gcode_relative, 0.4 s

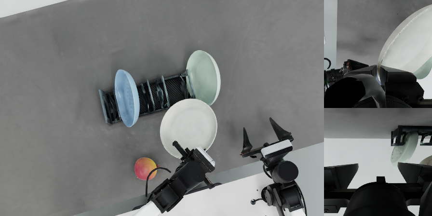R 237 -292 120, 98 5 -19, -5 100 0, 89. L 202 -89 181, 40 -61 -68, 90 42 14, 4. Camera 172 54 1327, 17 -5 -98, -27 -96 0

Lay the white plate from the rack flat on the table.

T2 G91 G1 X-23.8 Y13.7 Z-38.1 A9.8 B-6.5 C-12.9 S0.0
